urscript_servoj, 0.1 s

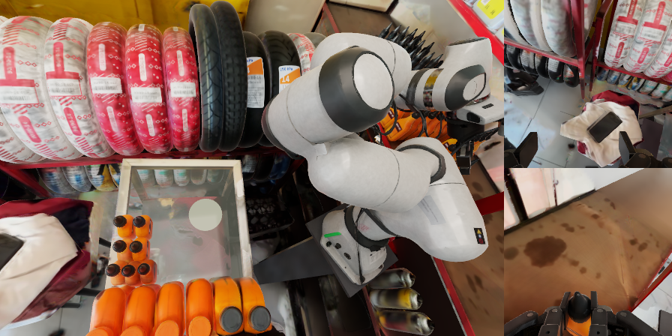R joints -117 -76 70 -167 22 121 68, -3 -801 432, -71 -24 -66, -38 92 7, 25. L joints 4 -63 8 -159 3 123 7, 347 548 569, 46 -2 -89, 1 -100 3, 90. Camera 57 6 876, 33 -40 -86, -46 -86 23
servoj([-2.0492, -1.3277, 1.2279, -2.9157, 0.3772, 2.1162, 1.1821]) # right
rq_move(183) # right
servoj([0.0652, -1.0966, 0.1386, -2.7835, 0.0466, 2.1526, 0.1217]) # left
rq_move(0) # left

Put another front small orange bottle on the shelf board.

servoj([-2.0849, -1.2544, 1.2500, -2.8784, 0.4061, 2.1774, 1.1678]) # right
rq_move(255) # right
